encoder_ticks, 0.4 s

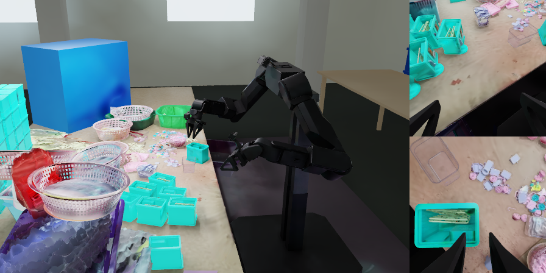R joints -29 32 33 -103 -47 13 80, 432 -142 120, 31 36 -88, 77 -64 1, 29. L joints -22 -37 19 122 48 -22 -50, 315 304 155, 73 -38 -57, -46 -89 0, 99. Camera 567 1784 823, -10 -93 -34, -99 11 0
1721,2413,2426,881,1515,2200,2961,29,1797,1629,2270,3431,2591,1799,1483,99

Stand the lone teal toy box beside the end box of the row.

1706,2422,2457,889,1504,2186,2942,30,1797,1629,2270,3431,2591,1799,1483,99
